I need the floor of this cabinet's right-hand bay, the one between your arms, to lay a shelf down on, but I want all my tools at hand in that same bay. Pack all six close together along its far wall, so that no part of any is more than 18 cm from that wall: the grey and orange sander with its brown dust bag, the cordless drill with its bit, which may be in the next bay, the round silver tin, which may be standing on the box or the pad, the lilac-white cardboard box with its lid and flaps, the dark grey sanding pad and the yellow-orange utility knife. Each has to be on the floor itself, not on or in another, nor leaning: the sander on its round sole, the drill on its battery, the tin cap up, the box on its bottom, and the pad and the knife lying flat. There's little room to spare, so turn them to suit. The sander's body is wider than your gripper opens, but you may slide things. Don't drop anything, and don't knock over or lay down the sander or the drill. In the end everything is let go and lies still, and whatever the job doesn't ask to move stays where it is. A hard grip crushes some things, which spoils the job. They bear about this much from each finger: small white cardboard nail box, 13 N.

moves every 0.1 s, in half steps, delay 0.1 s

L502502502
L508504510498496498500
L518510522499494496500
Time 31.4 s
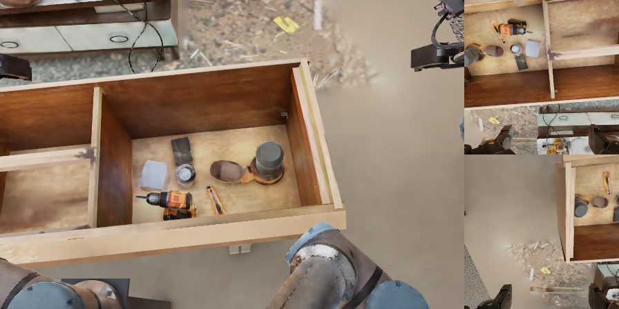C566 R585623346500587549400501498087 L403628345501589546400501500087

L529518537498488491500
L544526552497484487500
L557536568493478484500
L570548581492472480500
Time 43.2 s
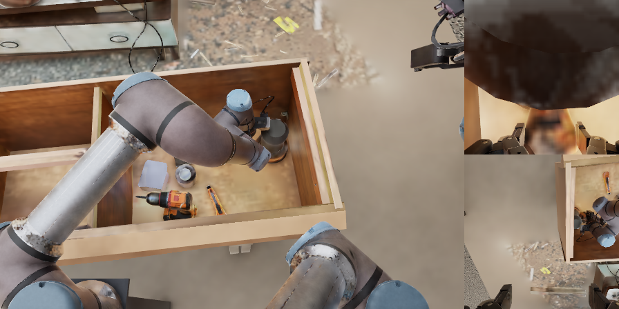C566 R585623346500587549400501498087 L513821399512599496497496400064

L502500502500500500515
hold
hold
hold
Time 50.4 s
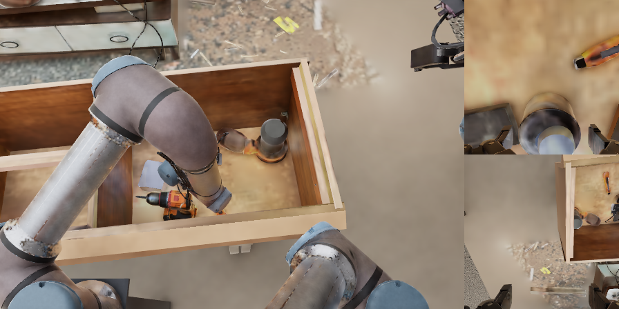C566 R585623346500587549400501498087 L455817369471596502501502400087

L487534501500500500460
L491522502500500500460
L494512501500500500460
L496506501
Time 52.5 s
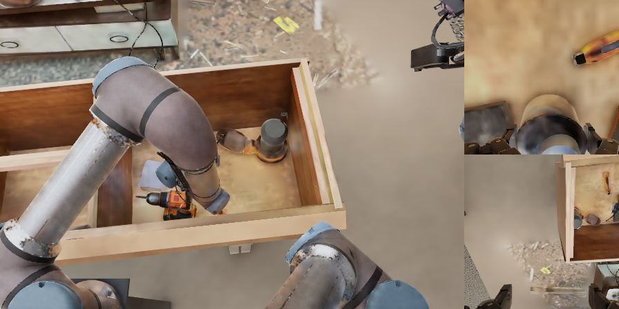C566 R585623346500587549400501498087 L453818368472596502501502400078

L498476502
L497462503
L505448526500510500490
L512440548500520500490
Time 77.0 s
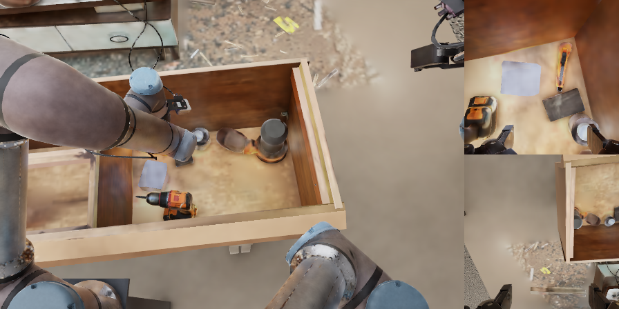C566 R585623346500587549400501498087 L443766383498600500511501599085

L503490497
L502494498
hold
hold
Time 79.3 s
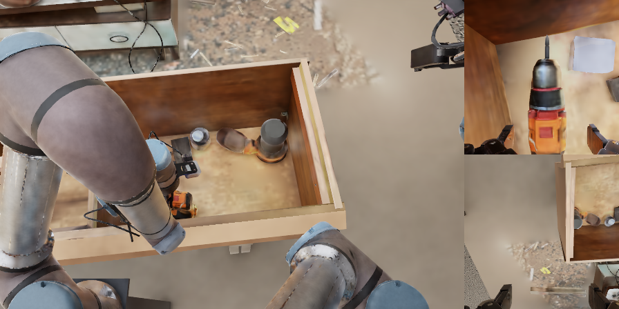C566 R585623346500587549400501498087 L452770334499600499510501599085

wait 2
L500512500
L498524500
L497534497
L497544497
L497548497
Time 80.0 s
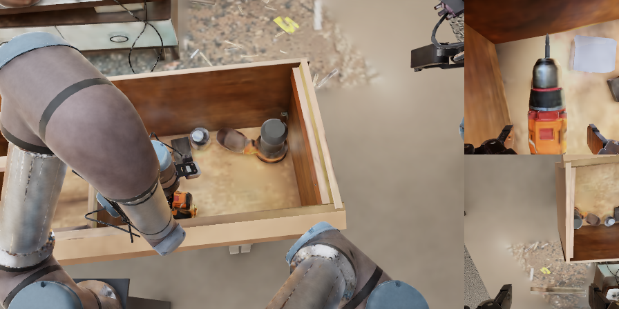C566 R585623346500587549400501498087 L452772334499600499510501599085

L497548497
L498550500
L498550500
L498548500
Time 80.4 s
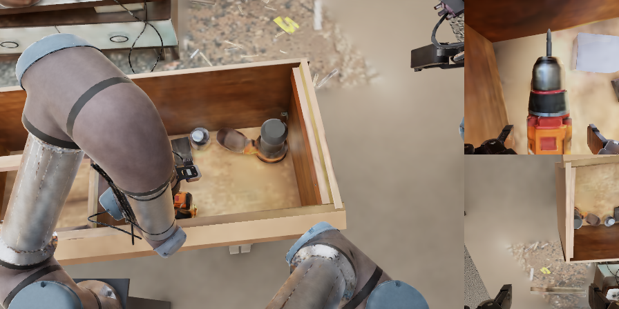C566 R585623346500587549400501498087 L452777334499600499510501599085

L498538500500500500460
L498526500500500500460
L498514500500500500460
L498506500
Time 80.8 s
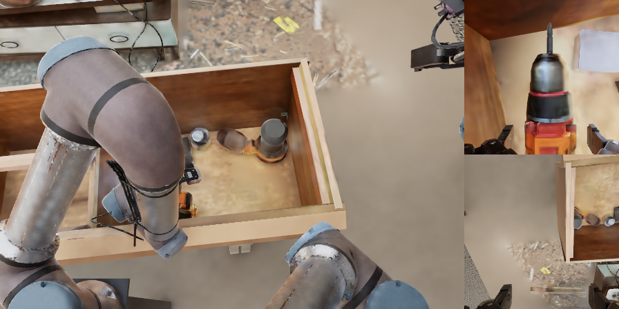C566 R585623346500587549400501498087 L452782333500600500510500599069

L500502500500500500460
L498498500500500500460
L498490498500500500460
L498490498500500500460
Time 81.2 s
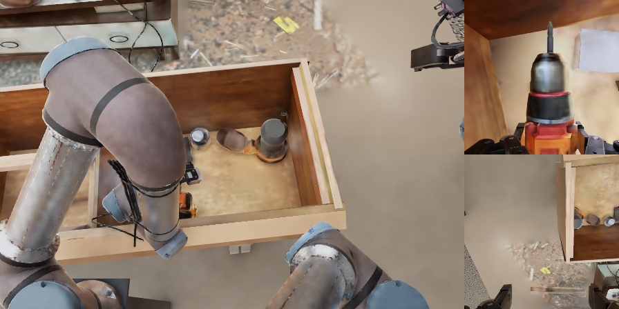C566 R585623346500587549400501498087 L452782333500600500510501599059

L498468500
L498448500
L509438516500494500490
L516434532500490500490
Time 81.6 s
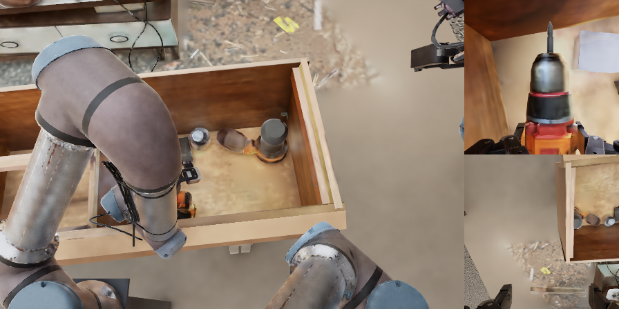C566 R585623346500587549400501498087 L452779333500600499510501599059

L532426562500480500490
L544418587500472500490
L555408606500466500490
L559402617500464500490
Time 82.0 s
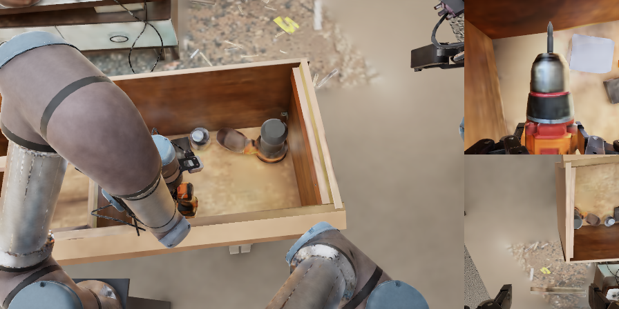C566 R585623346500587549400501498087 L455771339499600499503501600059

L554408608500466500490
L548416598500470500490
L534438569500478500490
L523458546500486500490
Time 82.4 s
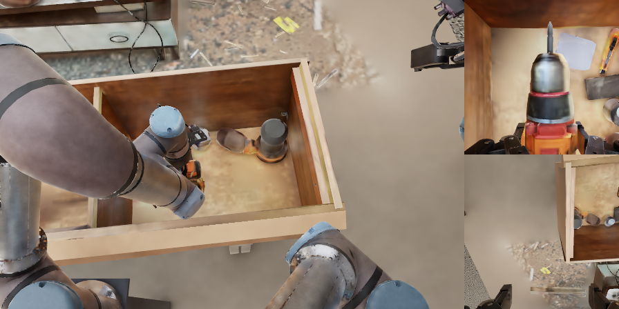C566 R585623346500587549400501498087 L461761352499600499489501599059

L513474525500492500490
L507486514
L505492507
L503494505
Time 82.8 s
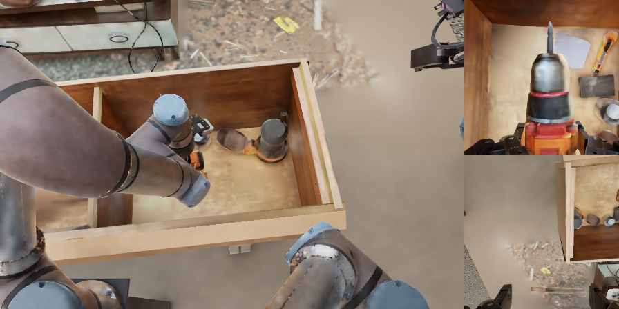C566 R585623346500587549400501498087 L463757356499600499485501599059

L501496504
hold
hold
hold
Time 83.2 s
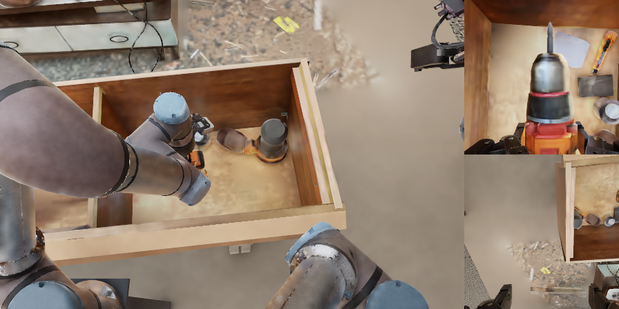C566 R585623346500587549400501498087 L463757357499600499484501599059

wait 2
L508508512
L529528547
L553558593
L573590635
L584616661
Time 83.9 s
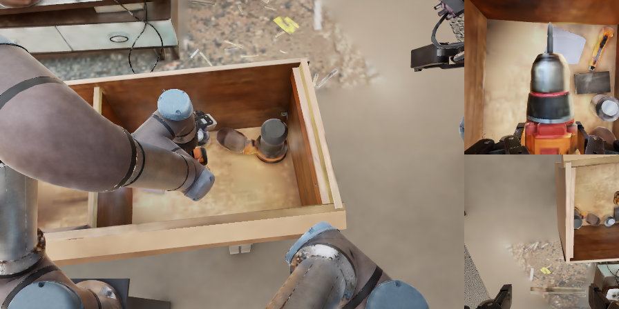C566 R585623346500587549400501498087 L466759362500600499485501599059

L580624661
L563610632
L542582591
L523552554
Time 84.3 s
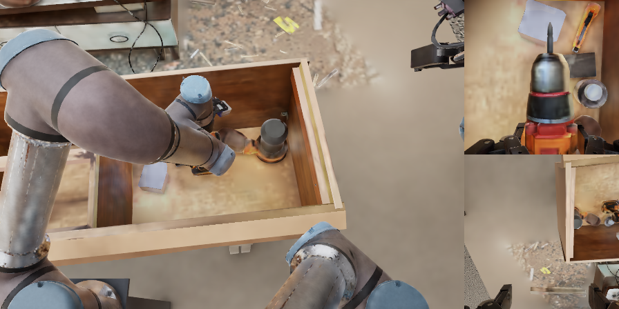C566 R585623346500587549400501498087 L476772380500600499485501599059

L511530527
L504516511
L501510504
L500506500
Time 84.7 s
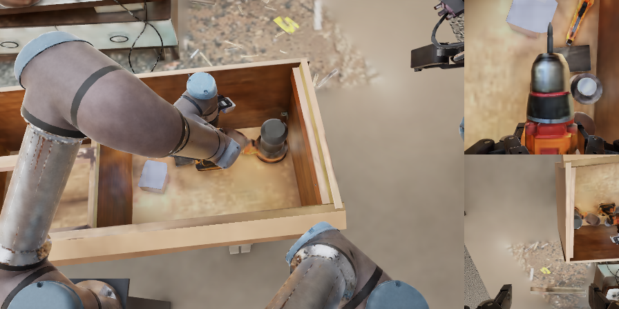C566 R585623346500587549400501498087 L478777385500600499485501599059

L498504500
hold
hold
hold
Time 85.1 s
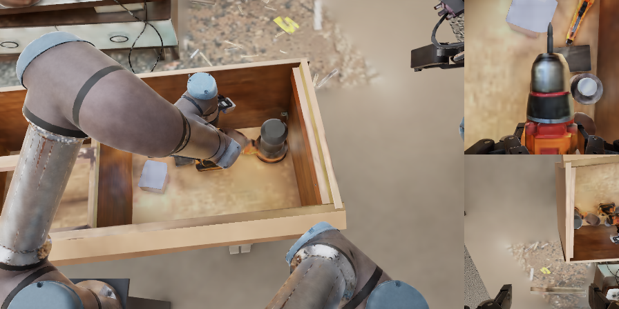C566 R585623346500587549400501498087 L478777385499600499485501599059

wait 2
L498504508
L499510516500502500490
L499518516
L501524515
L500524510
L501522506
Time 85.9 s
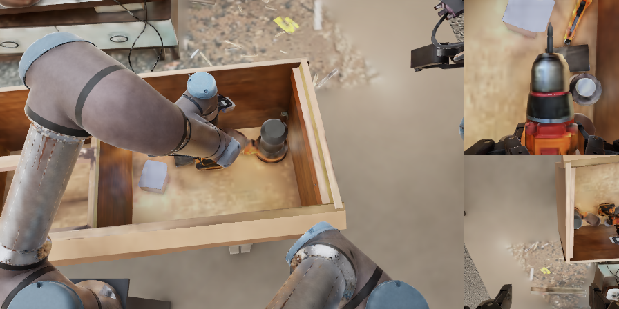C566 R585623346500587549400501498087 L478779387499600499485501599059

L501516504502500498521
L501510504502500498521
L502506502502500498521
L502504502500500500521
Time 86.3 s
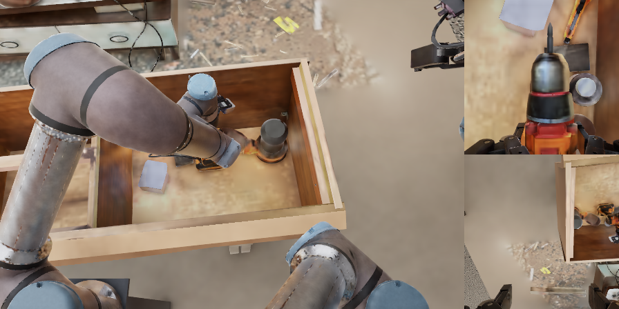C566 R585623346500587549400501498087 L478781387499600499485501599061

L500502500500500500516
L498504498
hold
hold
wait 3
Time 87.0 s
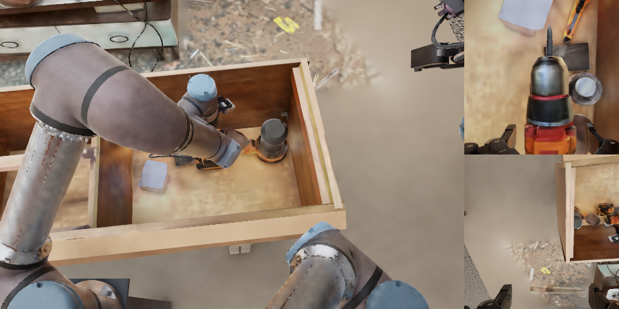C566 R585623346500587549400501498087 L478782388500600499485501599080

hold
L500482500
L500466500
L500438500
L502410502
L484408488498510500500
L466412476497518497500
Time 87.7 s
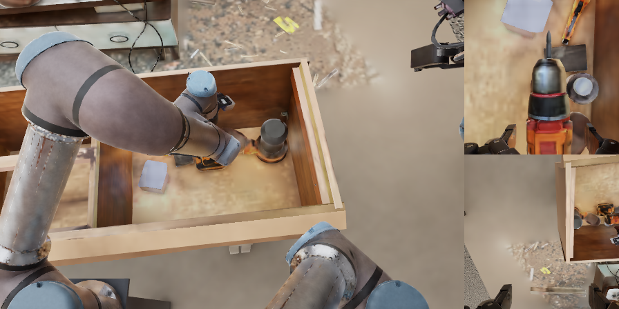C566 R585623346500587549400501498087 L478776388500600499486501599080

L436408453495534495460
L414404436493546494460
L396398424491554492460
L385392416491560492490
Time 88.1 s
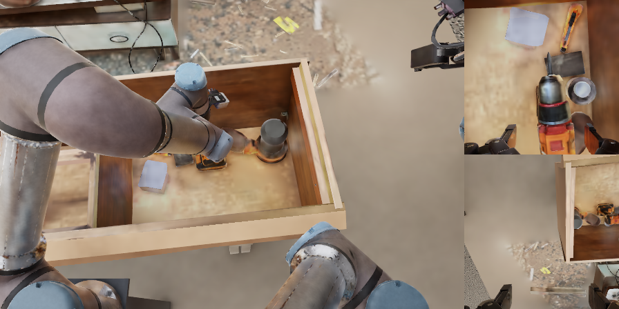C566 R585623346500587549400501498087 L471765383501600497498503600072

L380390411491562492461
L407416431493548494476
L407416431493548492486
L416426437493544494486
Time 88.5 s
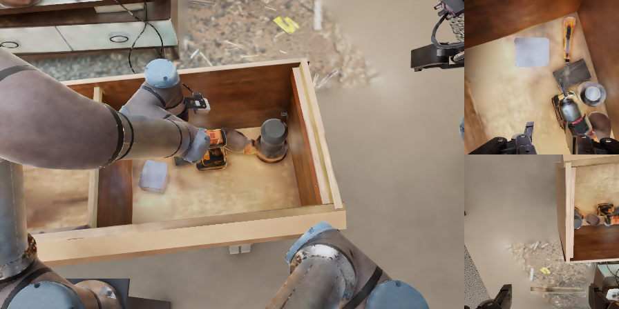C566 R585623346500587549400501498087 L458753374503600493522506597033

L419428439493542494500
L440444454495532495500
L460462469497520497500
L477478483498512498500
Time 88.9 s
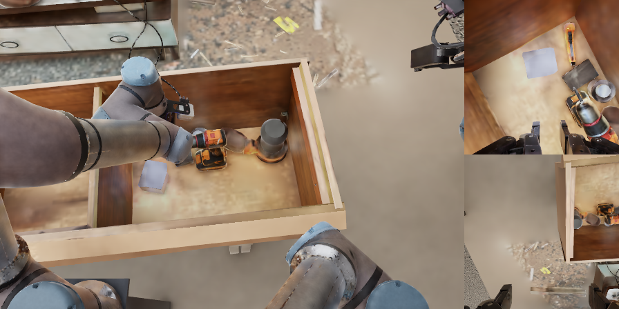C566 R585623346500587549400501498087 L449745367504599490538508592025

L488488491
L495494495
L497496497
hold
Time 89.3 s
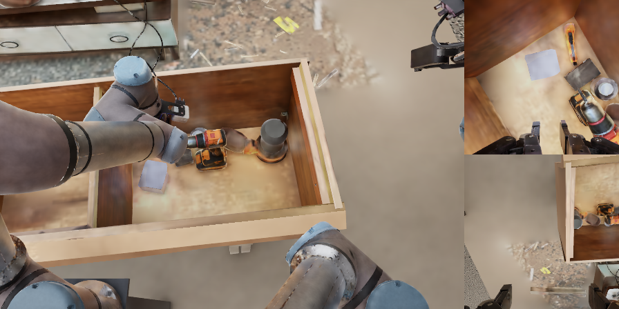C566 R585623346500587549400501498087 L447743365504599490541508591025

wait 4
L500504500
L498512502500506500500
L494526501498514500500
L490546500496526499500
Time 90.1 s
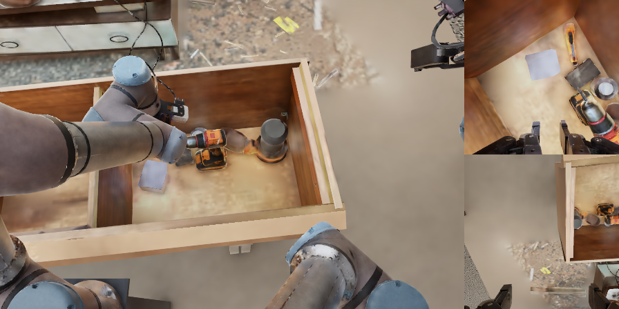C566 R585623346500587549400501498087 L446743365504599490542508590025

L484564499496536499500
L478580499494546499500
L472596496494556499500
L467610493492564498500
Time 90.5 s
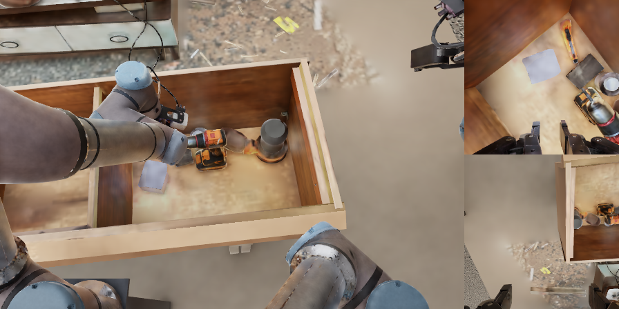C566 R585623346500587549400501498087 L445749365503599487554509584025

L459622489491572496500
L457632482489576496500
L452638477487580493500
L449644471486582491500
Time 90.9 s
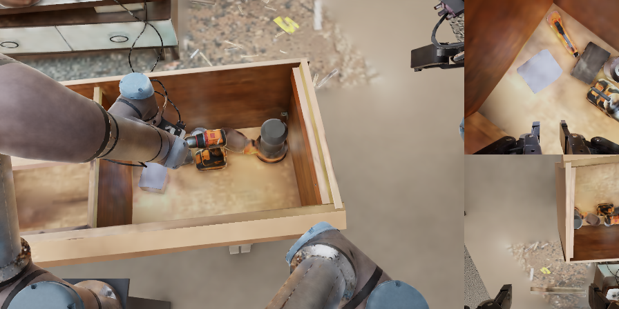C566 R585623346500587549400501498087 L440763363500599483575511565025

L444644463486584491500
L443644459486582489500
L443640453485580486500
L443634451485578486500
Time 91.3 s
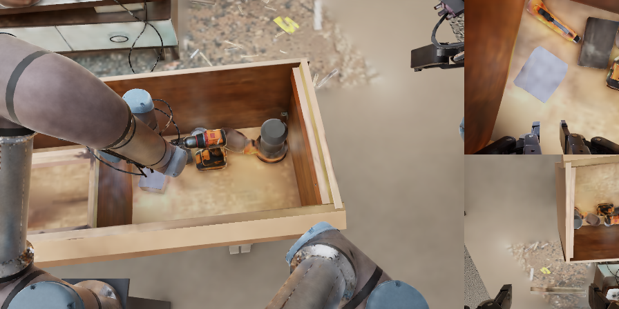C566 R585623346500587549400501498087 L434780359497597478593511535025

L446626447485574486500
L450614448486568487500
L455602451488560487500
L460586457490550490500
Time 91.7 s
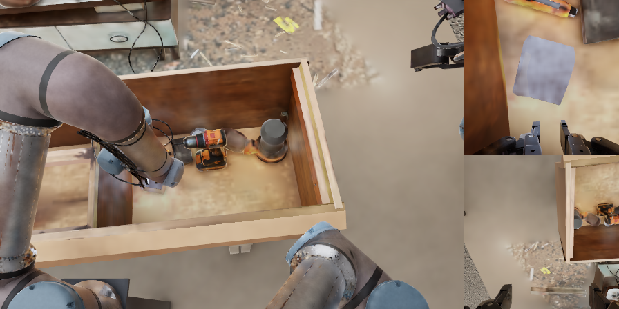C566 R585623346500587549400501498087 L427795353495596473600507504025

L469570465491540492500
L477550473493530494500
L485532483495520495500
L492520490497512497500
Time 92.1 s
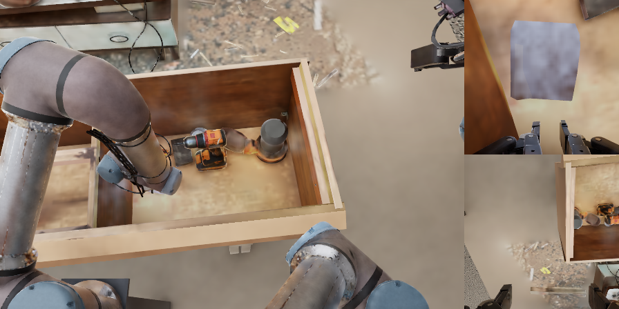C566 R585623346500587549400501498087 L423804348493595470599503486025

L495512495498506498500
L498506498
L498504500
hold
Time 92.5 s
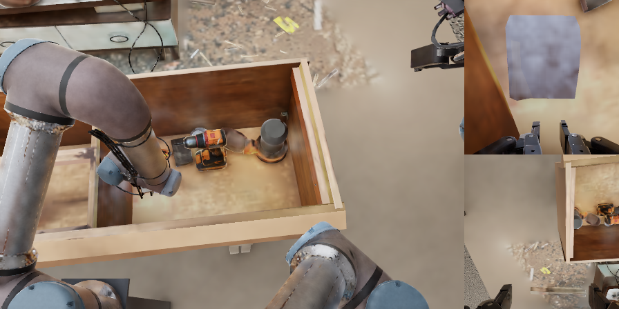C566 R585623346500587549400501498087 L422806347493595469598502482025

hold
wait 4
L502512500
L502524500
L502528500
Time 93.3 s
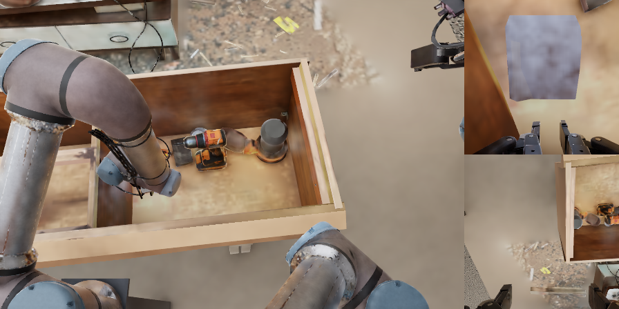C566 R585623346500587549400501498087 L422806347493595469598501482025

L502536500
L502540500
L502542500
L502546500
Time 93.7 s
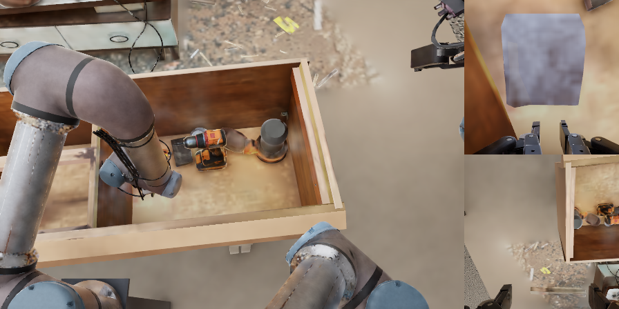C566 R585623346500587549400501498087 L422811347493595469598501482025

L500546500
L500548500
L502534511
L504522521
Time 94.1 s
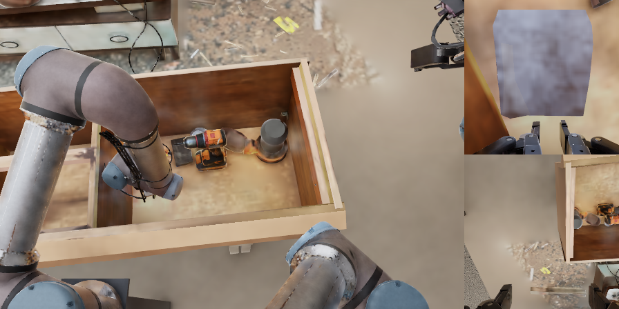C566 R585623346500587549400501498087 L422816348493595469598501482025

L507510532502496500500
L510500537502494500500
L510496537502492500500
L514494538502484500500
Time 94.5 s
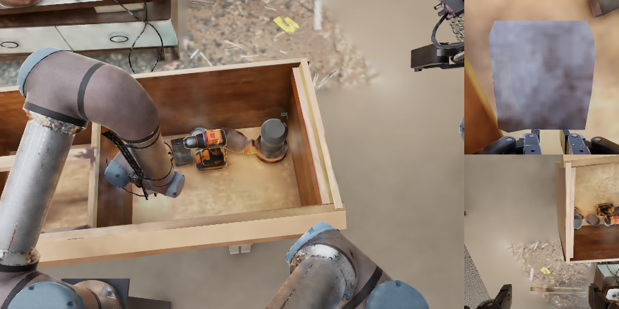C566 R585623346500587549400501498087 L423818351493595470599501483025

L518490541504478499500
L518490541504476499500
L518488541504472499500
L517488543504472499500
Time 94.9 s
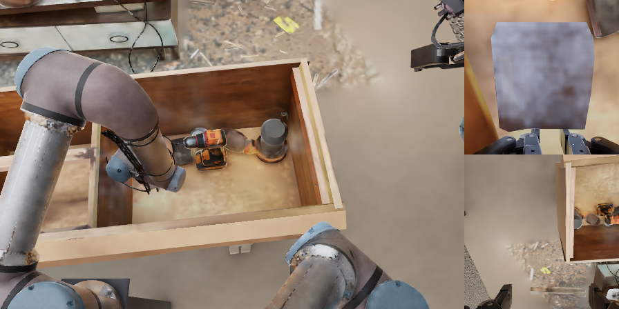C566 R585623346500587549400501498087 L425817355496595471600501490025

L516488540504470501500
L514490532502478500500
L510492531502482500500
L506492530502488500500
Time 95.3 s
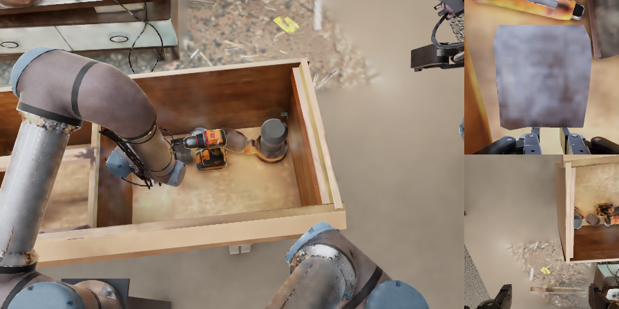C566 R585623346500587549400501498087 L427817360499596472600501502025

L504492529504492501500
L502492529504494501500
L501492525
L501492525
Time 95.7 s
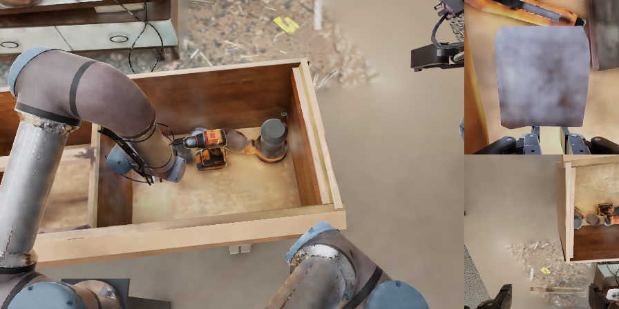C566 R585623346500587549400501498087 L427816363500596473600502506025

L499492522
L499492522
L500492520502498498500
L500492520
